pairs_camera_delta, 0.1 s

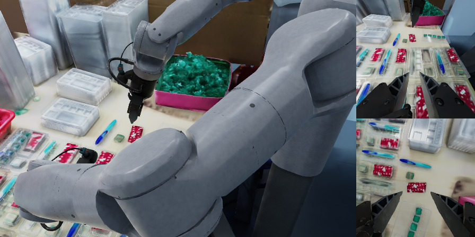R -125 -15 1048, -27 71 65, 14 -64 76, 65. L -182 154 867, 17 10 98, 96 18 -19, 23. Camera 759, 2 -76 -65

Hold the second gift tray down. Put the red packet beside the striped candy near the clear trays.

R: position x=+0 y=-7 z=-6 rotation rx=+0.0 ry=+0.0 rz=-0.1 grip=+1 | L: position x=-1 y=-2 z=-2 rotation rx=+0.2 ry=+0.0 rz=+0.1 grip=+1
